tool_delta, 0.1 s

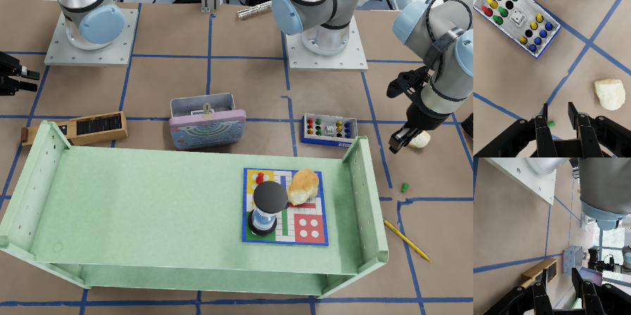R -465 671 578, 85 50 18, 49 -87 10, 40. L 434 717 449, 0 100 -1, 82 0 57, 35. Camera 807, 4 87 49, 100 -5 0

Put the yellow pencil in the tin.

R500500500500500500499 L402450515499501490499
